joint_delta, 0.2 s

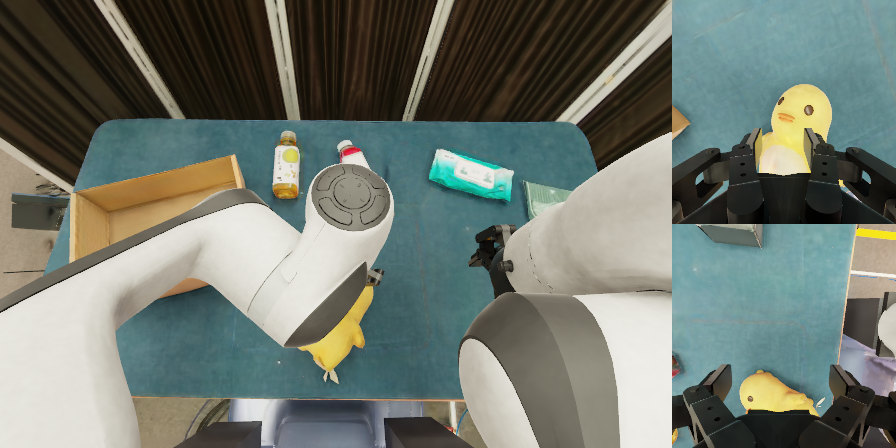R joints 1 -40 1 -153 -1 112 46, 329 -245 306, -2 -2 -100, -100 -2 2, 85. L joints 4 1 -42 -137 2 138 -59, 395 -52 180, 2 1 -100, -43 -90 -2, 38. Camera 266 -38 757, 36 -1 -93, -2 -100 0

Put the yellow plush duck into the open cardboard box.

L489551492488541543454541
